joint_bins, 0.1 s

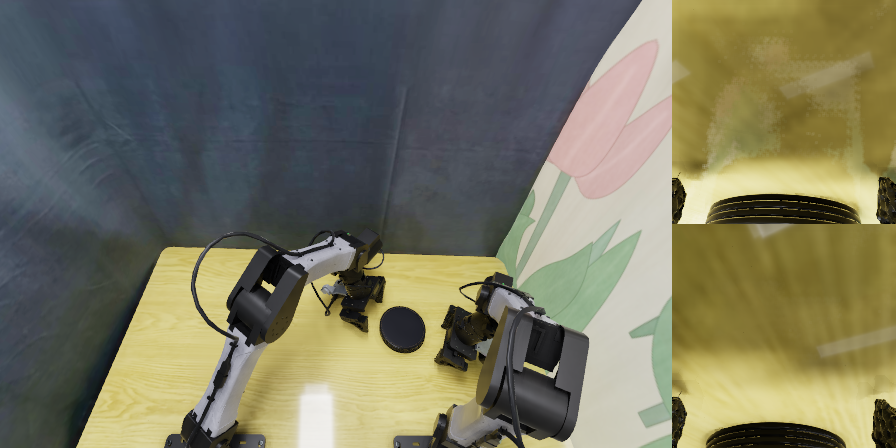R joints -25 88 44 -48 -20 86, 227 -272 21, 12 31 -94, -93 38 0, 93. L joints -39 131 99 -55 25 -103, 305 -103 16, -22 -37 -90, 89 -46 -3, 93. Camera -116 -5 816, 68 -1 -74, 0 -100 1

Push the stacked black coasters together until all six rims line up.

118 127 140 110 124 117 254 131 126 138 115 128 131 255
